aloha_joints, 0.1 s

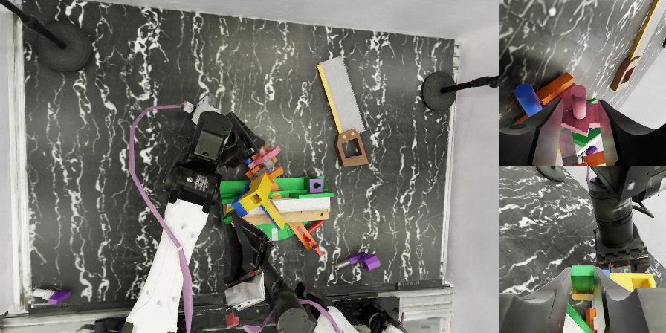R joints 62 109 52 57 23 -30, 311 115 165, 77 64 1, 55 -67 49, 22. L joints -17 124 91 -20 26 -63, 470 53 69, 39 -58 -71, 45 -56 70, 35. Camera 458 179 723, -6 -18 -98, 2 -98 18
[-0.295, 2.168, 1.592, -0.348, 0.447, -1.098, 0.38, 1.081, 1.895, 0.912, 0.993, 0.401, -0.516, 0.24]

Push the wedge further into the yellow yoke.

[-0.293, 2.178, 1.597, -0.331, 0.431, -1.096, 0.42, 1.076, 1.895, 0.913, 0.993, 0.402, -0.514, 0.16]
